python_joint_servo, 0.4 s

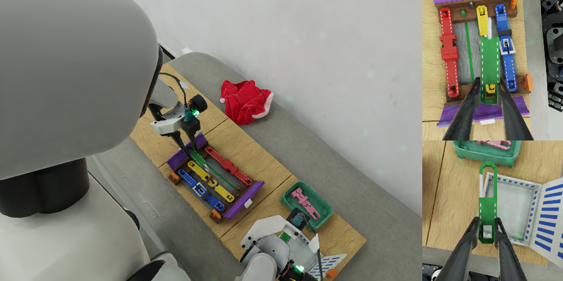R joints 12 -31 2 -36 26 -16 68, 236 -213 130, 60 3 -80, 4 -100 0, 17. L joints -89 37 -126 5 -59 -30 -2, 263 68 130, -8 -63 -78, -99 12 0, 17. Camera 22 -224 755, 40 38 -84, 69 -73 0
right.servo_j([0.206, -0.541, 0.040, -0.635, 0.454, -0.280, 1.188])
right.gripper.move(0.017)
left.servo_j([-1.545, 0.637, -2.199, 0.086, -1.023, -0.517, -0.038])
left.gripper.move(0.017)

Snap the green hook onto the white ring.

right.servo_j([0.021, -0.544, 0.213, -0.515, 0.532, -0.087, 1.151])
right.gripper.move(0.000)
left.gripper.move(0.000)
